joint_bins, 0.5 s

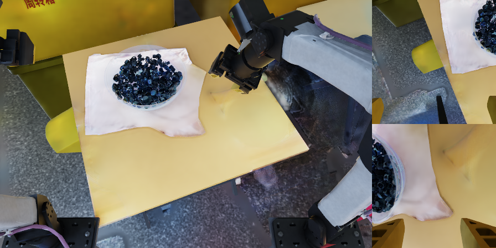R joints 28 96 80 -49 -8 52, 343 -102 159, 30 32 -90, -31 -86 -40, 48. L joints 13 77 98 -84 7 12, 272 354 310, 46 -2 -89, -1 -100 2, 93. Camera -125 4 716, 52 -1 -86, 0 -100 1

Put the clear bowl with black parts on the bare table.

140 151 132 153 122 154 111 128 128 128 128 128 128 255
